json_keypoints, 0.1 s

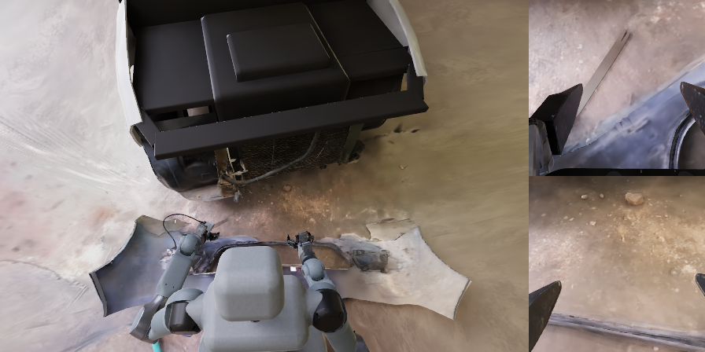R 419 -208 231, 80 11 -59, 15 -99 1, 101. L 480 266 176, 56 -20 -81, -49 -86 -13, 76. Camera -91 -42 1652, 53 0 -85, -4 -100 -2
{"right": {"points": [323.0, -222.0, 301.7, 410.0, -148.4, 230.3, 428.1, -268.5, 231.8]}, "left": {"points": [413.2, 290.0, 272.3, 456.4, 224.4, 169.5, 503.8, 307.5, 181.7]}}

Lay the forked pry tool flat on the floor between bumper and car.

{"left": {"points": [440.2, 310.7, 267.2, 476.3, 253.6, 158.1, 526.5, 327.8, 173.8]}}
